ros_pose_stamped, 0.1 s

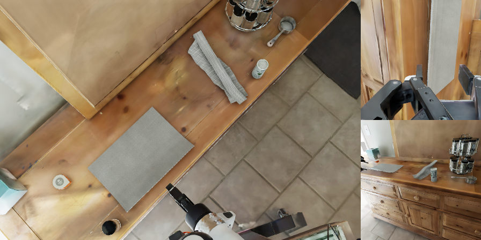R 386 284 98, 71 35 -61, 55 27 79, 49. Camera 356 275 1160, 23 -8 -97, -31 -95 0
pose: {position: {x: 0.3864, y: 0.2840, z: 0.0980}, orientation: {x: 0.472, y: 0.763, z: 0.375, w: 0.233}}
gripper: {position: 0.0495}

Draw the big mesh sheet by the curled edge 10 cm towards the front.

finished: true
